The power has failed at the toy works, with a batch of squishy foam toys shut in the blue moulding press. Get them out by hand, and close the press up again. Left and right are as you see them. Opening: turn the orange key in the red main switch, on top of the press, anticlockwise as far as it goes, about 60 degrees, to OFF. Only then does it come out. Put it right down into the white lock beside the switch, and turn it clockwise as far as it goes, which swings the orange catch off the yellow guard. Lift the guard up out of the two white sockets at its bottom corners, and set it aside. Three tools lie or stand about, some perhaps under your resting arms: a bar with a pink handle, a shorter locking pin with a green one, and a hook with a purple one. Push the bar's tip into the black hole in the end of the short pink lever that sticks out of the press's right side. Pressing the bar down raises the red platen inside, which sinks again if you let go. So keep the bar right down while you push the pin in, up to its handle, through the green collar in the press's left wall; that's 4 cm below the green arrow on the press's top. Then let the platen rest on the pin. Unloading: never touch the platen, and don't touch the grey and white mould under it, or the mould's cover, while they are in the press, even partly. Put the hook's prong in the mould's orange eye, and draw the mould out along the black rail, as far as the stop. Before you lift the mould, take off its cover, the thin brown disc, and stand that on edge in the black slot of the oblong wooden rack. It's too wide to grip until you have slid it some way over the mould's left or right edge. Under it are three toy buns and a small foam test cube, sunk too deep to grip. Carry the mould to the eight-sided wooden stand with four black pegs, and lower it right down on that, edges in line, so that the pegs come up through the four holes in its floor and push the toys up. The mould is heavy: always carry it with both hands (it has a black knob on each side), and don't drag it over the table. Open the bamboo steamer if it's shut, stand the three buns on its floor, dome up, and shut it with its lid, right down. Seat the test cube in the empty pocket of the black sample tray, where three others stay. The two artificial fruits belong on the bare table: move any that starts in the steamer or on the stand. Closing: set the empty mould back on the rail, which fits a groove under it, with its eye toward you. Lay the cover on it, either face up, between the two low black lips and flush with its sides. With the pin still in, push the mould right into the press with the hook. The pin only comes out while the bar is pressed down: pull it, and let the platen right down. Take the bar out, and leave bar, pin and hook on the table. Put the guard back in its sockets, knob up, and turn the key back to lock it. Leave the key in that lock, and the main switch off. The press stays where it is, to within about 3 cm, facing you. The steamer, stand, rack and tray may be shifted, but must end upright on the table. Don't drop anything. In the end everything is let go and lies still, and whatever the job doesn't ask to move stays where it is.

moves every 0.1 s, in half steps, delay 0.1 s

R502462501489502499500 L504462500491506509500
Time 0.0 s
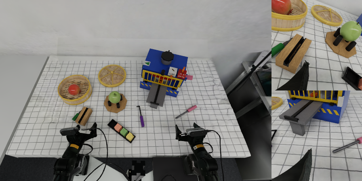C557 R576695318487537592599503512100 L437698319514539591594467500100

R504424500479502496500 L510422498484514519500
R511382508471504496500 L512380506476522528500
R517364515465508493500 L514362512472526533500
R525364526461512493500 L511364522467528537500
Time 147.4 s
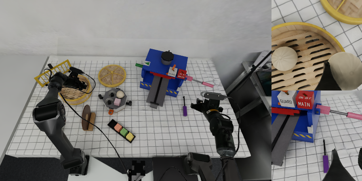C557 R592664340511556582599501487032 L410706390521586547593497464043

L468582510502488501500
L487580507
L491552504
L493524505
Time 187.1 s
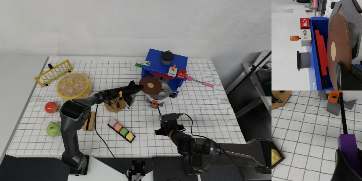C557 R544688317485575564598501522022 L519685377592519535483598490004

L517516511505500494497
L506506510505498496497
L502500510
L500498509
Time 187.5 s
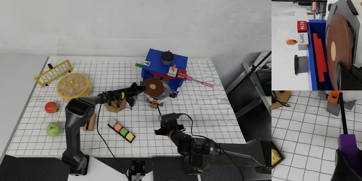C557 R544688317485575564598501522022 L521687377592516535485599492004

L500498509
L500498509
L501498507
L501498507
L499498506
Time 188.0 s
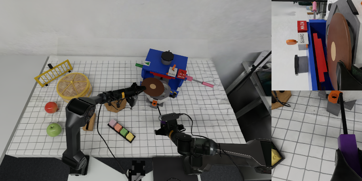C557 R544688317485575564598501522022 L522687378592516535486599492004

L497498505
L498498504
hold
hold
L499500502500500500523
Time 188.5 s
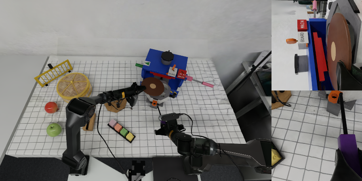C557 R544688317485575564598501522022 L521687378592516536486599492004

L500500500500500500523
L500498500500500500515
hold
hold
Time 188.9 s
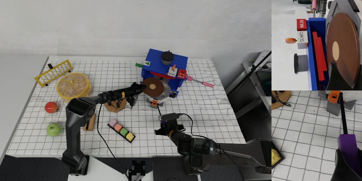C557 R544688317485575564598501522022 L521687378592516536485599492026

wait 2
L498510499
L498524499
L485530494
L471530487
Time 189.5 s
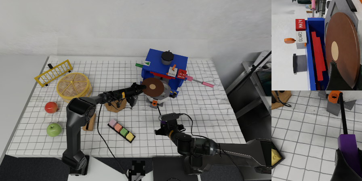C557 R544688317485575564598501522022 L521690378592516536485599493026

L456520477
L443514475
L459506479
L479498484
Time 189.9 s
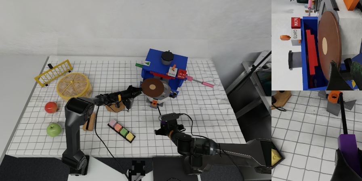C557 R544688317485575564598501522022 L513692376591516537486599491026

L495496488
L500496487
L500498487
L500498487
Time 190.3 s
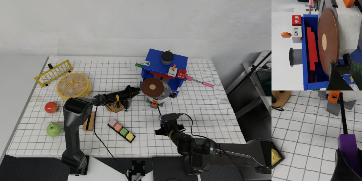C557 R544688317485575564598501522022 L513692376592516537486599492026

L501500489
L501500494
hold
hold
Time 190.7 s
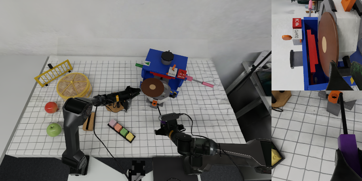C557 R544688317485575564598501522022 L513692375592516536486599492026

hold
hold
L490500533494500511474
L479498566490498524474
L488496588491498522489
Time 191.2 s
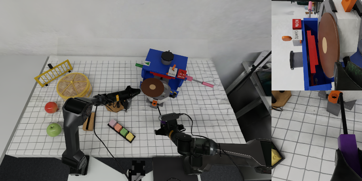C557 R544688317485575564598501522022 L513691378592520534482598492000

L498502594492496516500
L518508566494496508500
L532516539493496505500
L538516513494496503500
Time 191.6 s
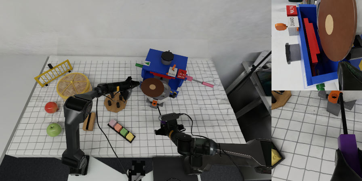C557 R544688317485575564598501522022 L514690389590527534475596490000

L542512502
L542510497
L541510499
L540508501496494498500
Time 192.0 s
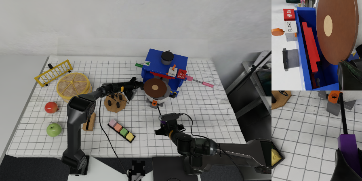C557 R544688317485575564598501522022 L520690388590528533474596489000

L540508501496494498500
L528508503
L514506507
L505506512
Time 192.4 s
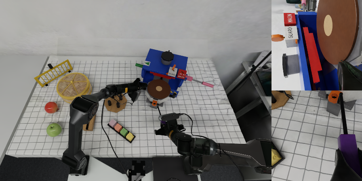C557 R544688317485575564598501522022 L525690386590527534475596489000

L502506513
L502506513
L503506511
L503506508
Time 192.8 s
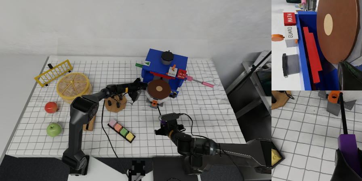C557 R544688317485575564598501522022 L525690387590527535475596488000

L502506505
L501506503
L499506502
L498506499
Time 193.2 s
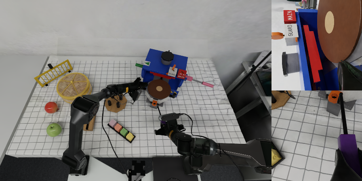C557 R545687318486575565598501521022 L525690387590527535476596488000

L498504499
L498504499
L498504499
L498504499
L498504499
L500504500
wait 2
R530496516 L469486486
R563490531 L440468473496500500500
R579492534 L431436459475496492500
R575492530502496501490 L435402452457492480500
R563494526501494503490 L451374447441490469500
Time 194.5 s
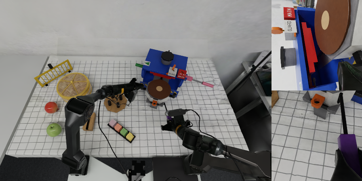C557 R557686323489575565598498518022 L515686384588531536478594474000

R555494524501494503490 L464368443435490464500
R546494529503492504490 L468390440431490464500
R539492534504492505490 L467410442428490465500
R528494546507492504490 L466440444427490467500
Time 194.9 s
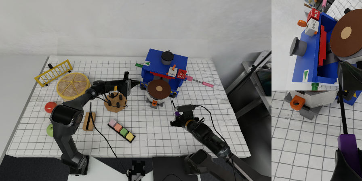C557 R567686328489577563598499519022 L509669377590527534499580439000

R520492558507494504490 L466458444427490467500
R510492566507496504490 L466480444429490467500
R506492571509498505490 L468494445430488466500
R503494572509500505490 L468510445430488466500
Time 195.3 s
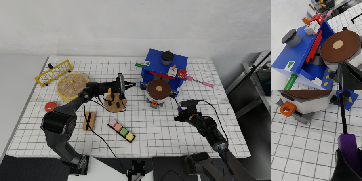C557 R571687336487577562598499522022 L503669370592525531517547413000

R503494572509500505490 L469516448431486464500
R502492553509500505490 L471514456439488466500
R499490531507502504490 L475510462449490469500
R498488517507502504490 L486494475471494478500
